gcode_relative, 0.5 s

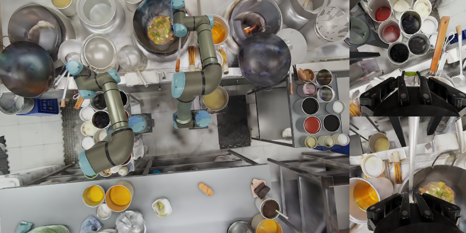R 632 -127 224, -1 -11 -99, 13 99 -11, 11. L 308 460 244, 2 0 -100, 36 93 1, 37. Camera -14 -1 1349, 4 -3 -100, -8 -100 3

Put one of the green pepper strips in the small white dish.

T1 G91 G1 X7.2 Y50.9 Z-58.8 A-0.9 B1.2 C-0.5 S0.0
T2 G91 G1 X-152.6 Y85.5 Z0.1 A0.0 B0.8 C27.6 S36.3
